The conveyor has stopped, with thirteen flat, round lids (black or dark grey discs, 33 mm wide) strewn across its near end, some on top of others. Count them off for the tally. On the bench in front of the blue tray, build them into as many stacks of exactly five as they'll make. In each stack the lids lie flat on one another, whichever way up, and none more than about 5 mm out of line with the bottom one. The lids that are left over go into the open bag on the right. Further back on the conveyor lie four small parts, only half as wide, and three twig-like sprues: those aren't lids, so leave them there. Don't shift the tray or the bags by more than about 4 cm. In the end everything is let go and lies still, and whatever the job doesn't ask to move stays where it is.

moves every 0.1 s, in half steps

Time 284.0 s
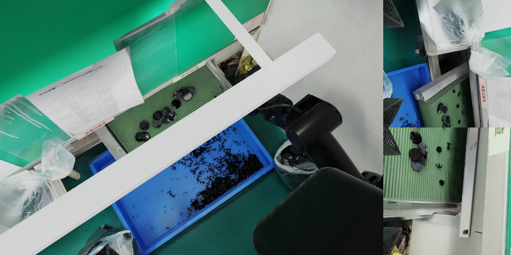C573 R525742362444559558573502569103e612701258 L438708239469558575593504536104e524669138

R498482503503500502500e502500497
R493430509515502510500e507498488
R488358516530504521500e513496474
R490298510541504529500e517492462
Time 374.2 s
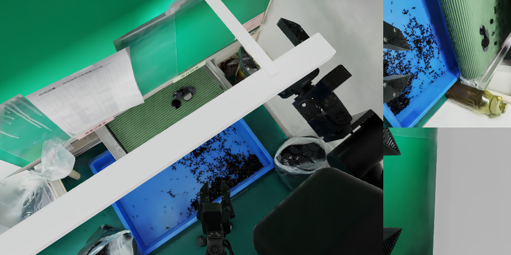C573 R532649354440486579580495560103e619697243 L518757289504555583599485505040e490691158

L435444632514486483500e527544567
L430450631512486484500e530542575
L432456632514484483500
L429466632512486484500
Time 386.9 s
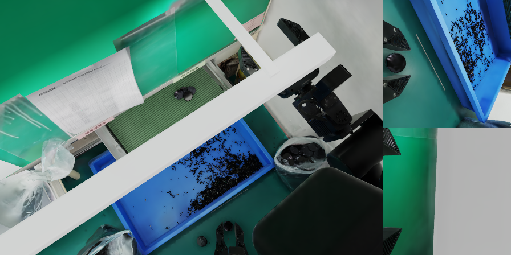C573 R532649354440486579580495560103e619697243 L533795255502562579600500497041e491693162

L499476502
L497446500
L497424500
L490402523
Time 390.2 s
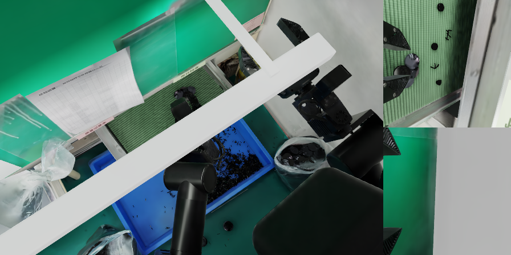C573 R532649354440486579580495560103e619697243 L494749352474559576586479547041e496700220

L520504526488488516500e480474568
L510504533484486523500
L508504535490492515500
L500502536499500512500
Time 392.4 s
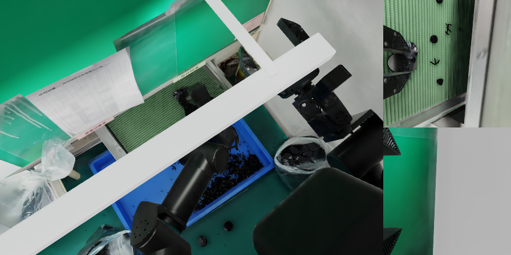C573 R532649354440486579580495560103e619697243 L496753360461562568583493555031e486689240

L505468484
L508454471
L509468433497504500500
L509488401496510499500
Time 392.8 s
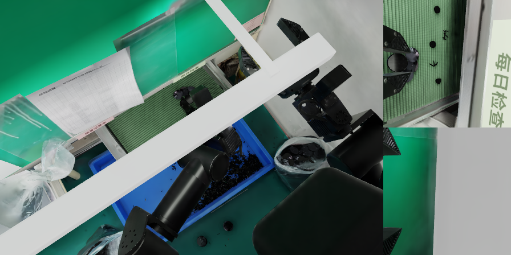C573 R532649354440486579580495560103e619697243 L498745351462562569584493553031e478690234

L509506375486520499500
L512510362480530500500
L513514363480534500500
L519526362477536500500
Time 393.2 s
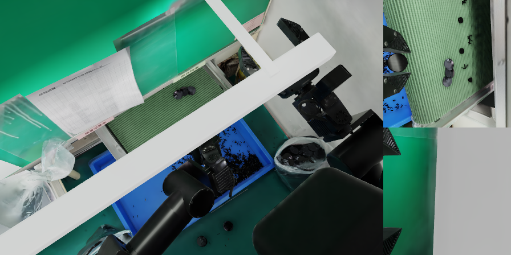C573 R532649354440486579580495560103e619697243 L502747324478571566594498534031e462689216

L531542369476538499500
L538552377476540499500e465488434
L544564382477536500500e484496442
L548568387477532500500
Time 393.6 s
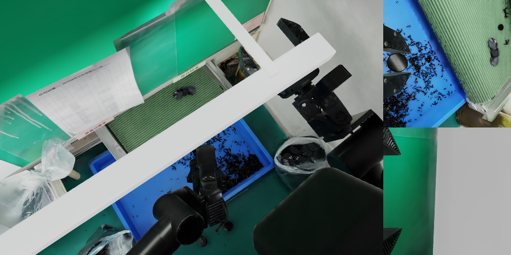C573 R532649354440486579580495560103e619697243 L510758300495582557600501507031e455687204

L557566382483524499500
L559556383488516499500
L568548371491510498500
L567534369e535518410
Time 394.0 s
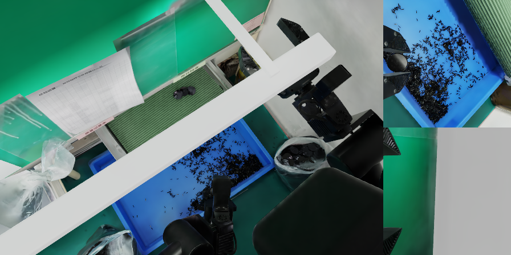C573 R532649354440486579580495560103e619697243 L521767279500585553600502497031e457688194

L567550369e544520408
L564570373494498495500
L547590405494500498500
L532600436
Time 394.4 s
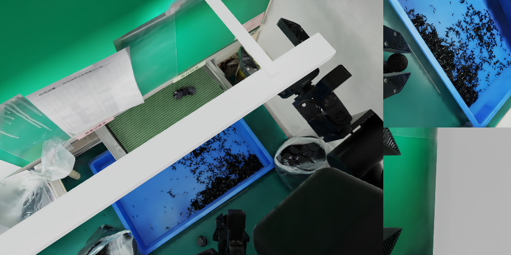C573 R532649354440486579580495560103e619697243 L530781259501585553600501497031e464691181

L518584468
L515564481e537516488
L509540492e529512489
L506526492
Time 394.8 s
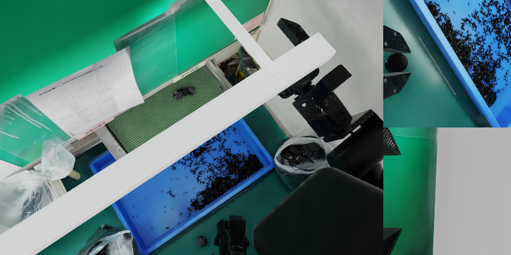C573 R532649354440486579580495560103e619697243 L532792256501586552600501496031e470694180

L504512498
L503504500
L504500501
hold
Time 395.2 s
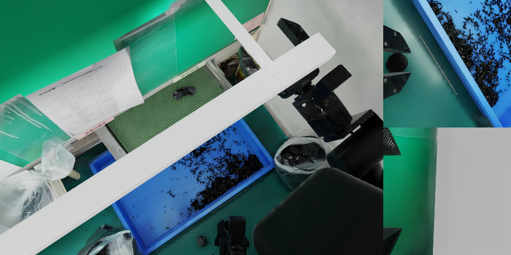C573 R532649354440486579580495560103e619697243 L532793256501586552600501496031e471694180

hold
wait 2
L500506500
L502510501
L500510500
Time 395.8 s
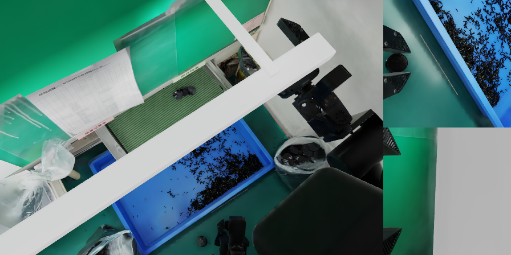C573 R532649354440486579580495560103e619697243 L533795256501586552600501496031e471695180

L502506501
L500504500500500500514
L500500500500500500511
L500500500500500500507
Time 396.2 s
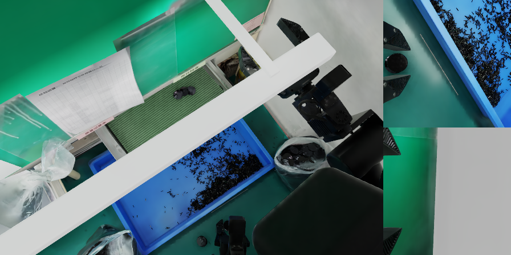C573 R532649354440486579580495560103e619697243 L533795256501586552600501496040e472695180

hold
hold
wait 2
L500490500
L500478500
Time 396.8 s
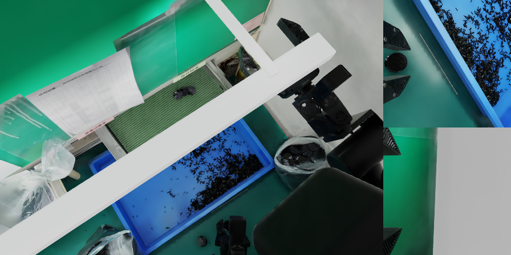C573 R532649354440486579580495560103e619697243 L533794256501586552600501496041e471694180

L496452502
L492432507
L482410526
L474400540
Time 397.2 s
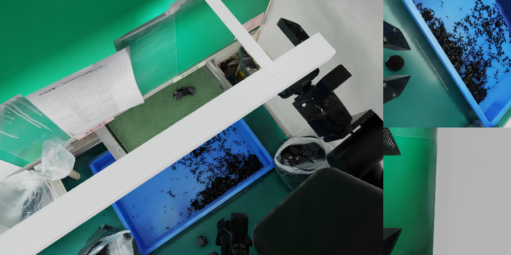C573 R532649354440486579580495560103e619697243 L532780258502586550600500496041e466692180

L454414575e475488513
L442436600e483496528
L431454614
L433462621
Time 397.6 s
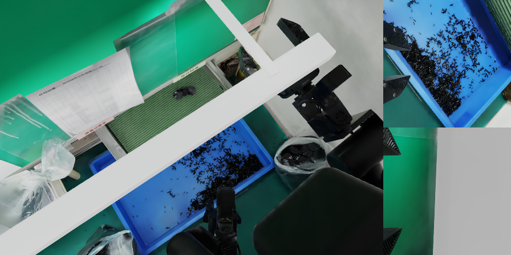C573 R532649354440486579580495560103e619697243 L522769275502586550600500496041e462691186

L431458621
L432450619
L434438616e494498566
L434432613e498496567
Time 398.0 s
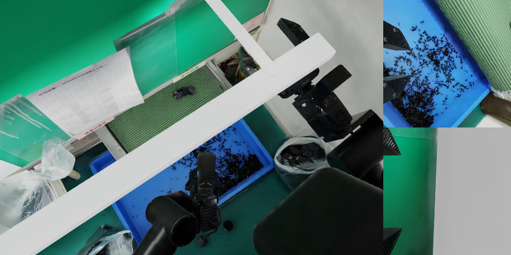C573 R532649354440486579580495560103e619697243 L509759297502586550600501496041e459690200

L444434614508492499500
L447438619511488499500
L455452619521474496500
L458462625532462495500
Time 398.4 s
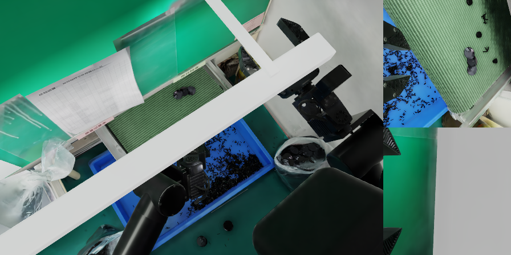C573 R532649354440486579580495560103e619697243 L498748321494579561599499511041e462691211

L478486612533458490500e571540513
L488502605533458490500e589544519
L501512592527464488500
L504516582520472490500
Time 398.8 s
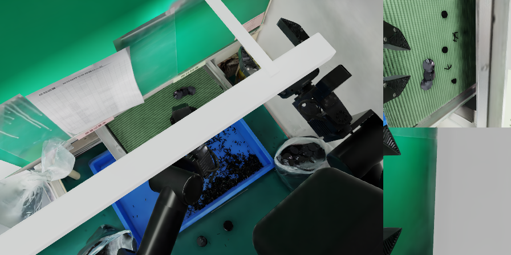C573 R532649354440486579580495560103e619697243 L493747343479564574592488537041e476697215

L502510562512482494500
L505506542508490496500
L499498524506496499500
L499498507
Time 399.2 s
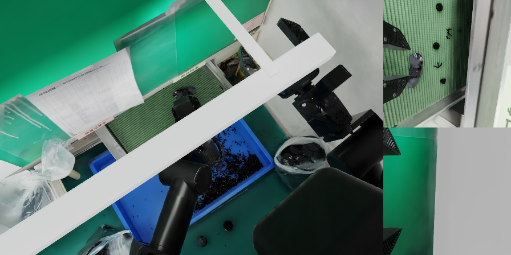C573 R532649354440486579580495560103e619697243 L494748350476561576589484542041e482698221

hold
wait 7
L495502509
L492504519
L483508535503502500500
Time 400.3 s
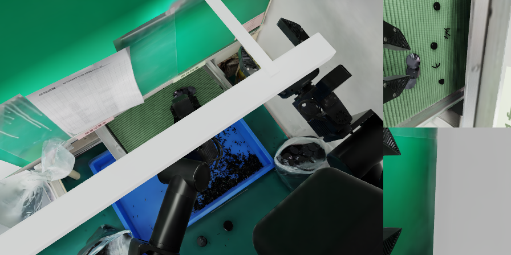C573 R532649354440486579580495560103e619697243 L492749353476560576590484541041e482697223

L477508548507504501500
L474516543e490482538
L483520535e493482538
L491518524
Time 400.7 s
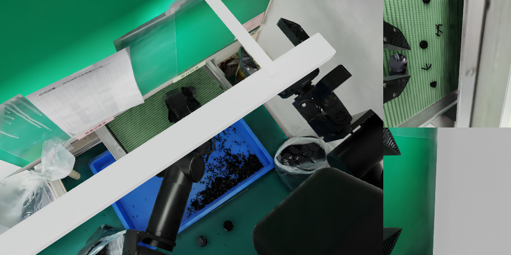C573 R532649354440486579580495560103e619697243 L488752360477558578590483539041e481694229

L495516516
L501512508
L501508506
L503504502500502500484e491494508
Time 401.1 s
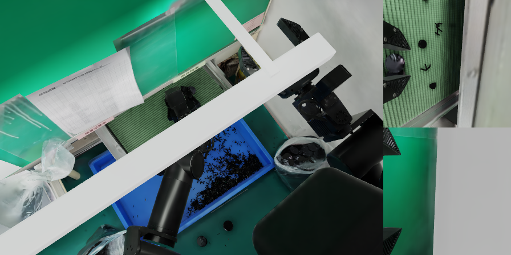C573 R532649354440486579580495560103e619697243 L488754362477558578590483539039e482693231

L502502501500502500484e491494505
L496502499499500502488
L496502499500498500495
L498502499500500500495
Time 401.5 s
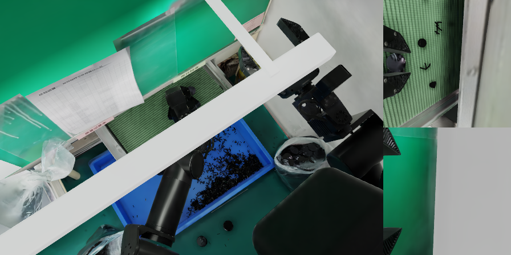C573 R532649354440486579580495560103e619697243 L488754362477558578591483539031e481693231

L500502500500500500494
L498504499500500500504
hold
hold
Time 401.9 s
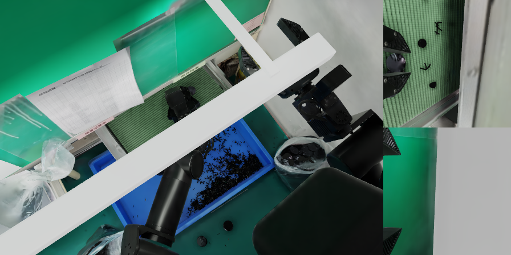C573 R532649354440486579580495560103e619697243 L488754362477558578591483539031e481693231

hold
L502494497
L502486497
L509466489
L513450480
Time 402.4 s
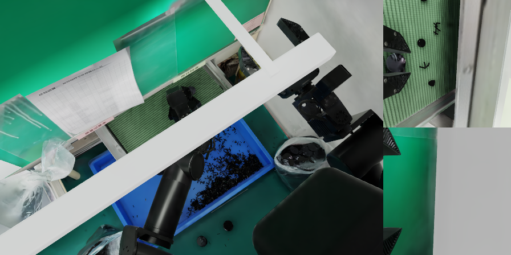C573 R532649354440486579580495560103e619697243 L489750360477558578591483539031e479693229

L543456458
L569470438500504500500e487514455
L599486420499524502500e474512442
L604486413501538506500
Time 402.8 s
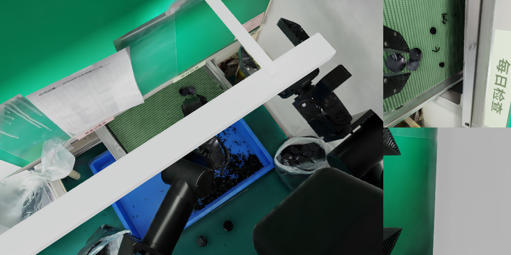C573 R532649354440486579580495560103e619697243 L504743348484557580594484530031e475695220

L600486408501546506500
L604486406501552506500
L597482409501556508500
L596478413503560510500
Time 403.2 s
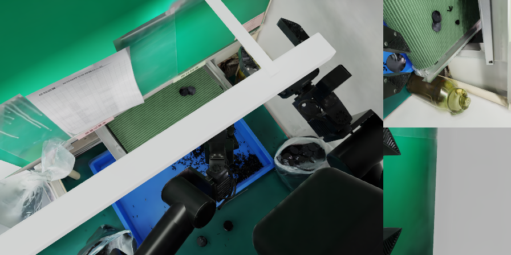C573 R532649354440486579580495560103e619697243 L526740329514557581599488491031e465692211

L590470418503560510500e457478477
L588470417503558510500e466480486
L590464418504556508500
L592466415503558510500
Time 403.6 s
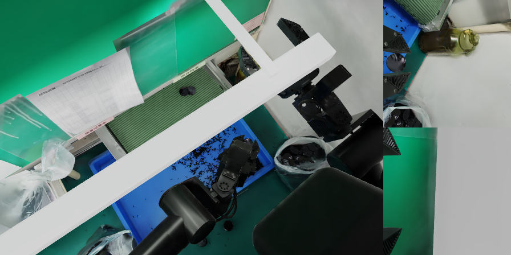C573 R532649354440486579580495560103e619697243 L546735312543558569587494451031e458688209

L598464424503556510500
L604464432504554508500
L621472463505550507500e534506570
L629484492505546507500e562512589
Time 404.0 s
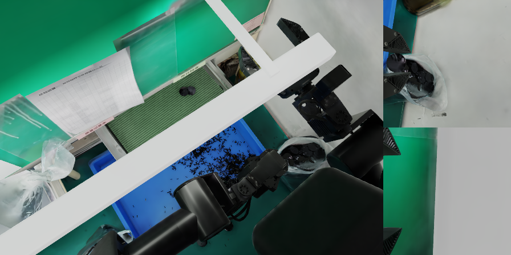C573 R532649354440486579580495560103e619697243 L568731300563560550563499422031e460686220

L626520520502528501500
L613552538502514501500
L585576528
L565582518
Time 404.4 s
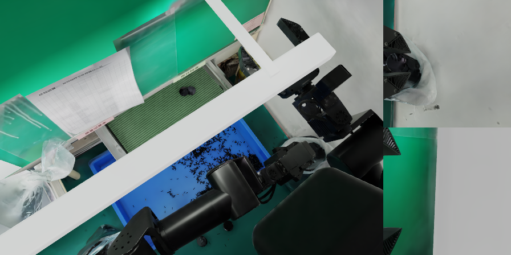C573 R532649354440486579580495560103e619697243 L587741307567560545555501416031e475690232

L543576511e555524498
L535560507e548522494
L528534504
L516520502
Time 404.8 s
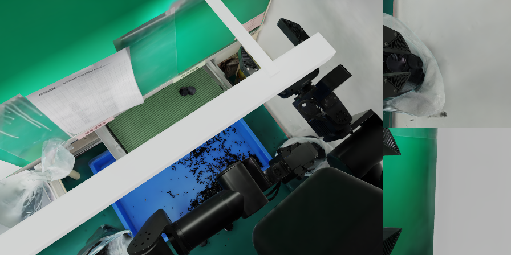C573 R532649354440486579580495560103e619697243 L592752309566560544555501416031e483693232

L510510500
L507504498
L505498497
L504498498
L504498498
L504498498
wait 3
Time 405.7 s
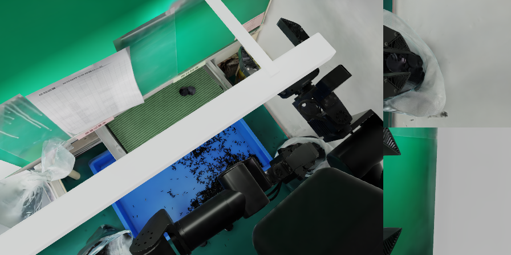C573 R532649354440486579580495560103e619697243 L593753309567560544555500416031e484693232

L500498500500500500514
L500498500500500500511
L500500500500500500507
hold
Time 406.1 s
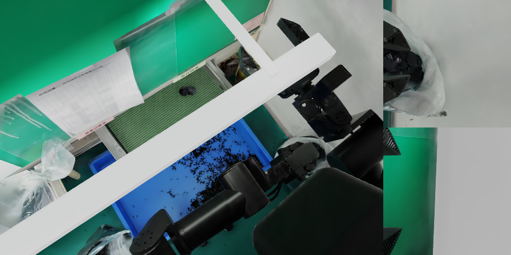C573 R532649354440486579580495560103e619697243 L594752309567560544554500416041e484693232

hold
hold
hold
L494492498
L489480494
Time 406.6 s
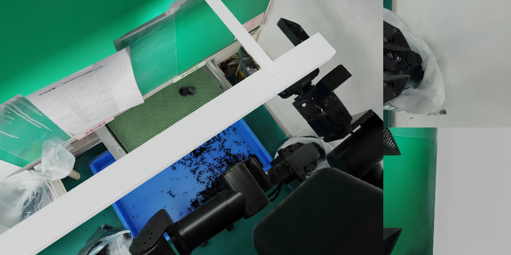C573 R532649354440486579580495560103e619697243 L593751308567560543554500416041e483693231

L473456492
L463438489
L448418485
L439406480
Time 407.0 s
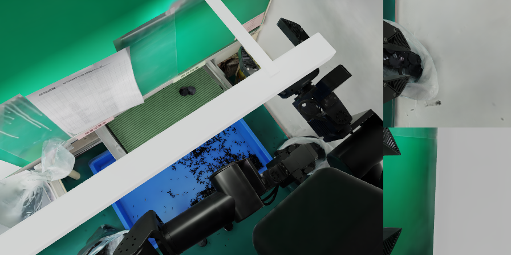C573 R532649354440486579580495560103e619697243 L586738303567561543554499416041e475691228

L409422477504486498500e437498438
L385444471502474497500e435506398
L373488484499460494500
L370508513501452493500
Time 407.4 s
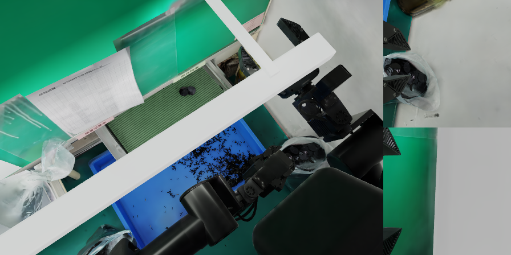C573 R532649354440486579580495560103e619697243 L564728302558557558571500429041e464692212

L375530539498448493500
L386536558497444490500
L394538570497442490500e546530445
L399542571497442490500e562534460
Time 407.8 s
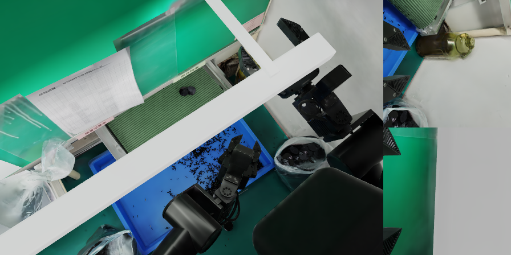C573 R532649354440486579580495560103e619697243 L540734315533554577593496463041e468695200

L406536574499442489500
L405538576500444490500
L405532578500448490500
L404532580499452492500
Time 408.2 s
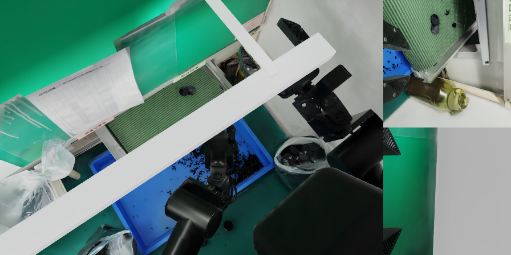C573 R532649354440486579580495560103e619697243 L520741331504553585599490501041e479700200

L405528583501464493500e547512544
L403526584501476496500e525502553
L407520577501486498500
L417512570
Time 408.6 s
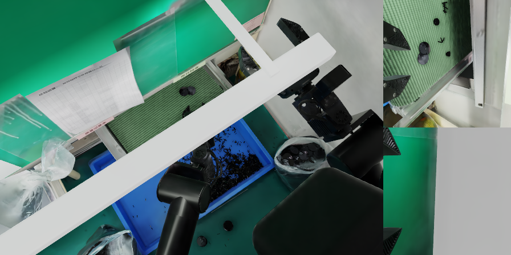C573 R532649354440486579580495560103e619697243 L503747347494553585598487515041e484701210

L439508551
L456502537
L480498520
L491496508e485494509
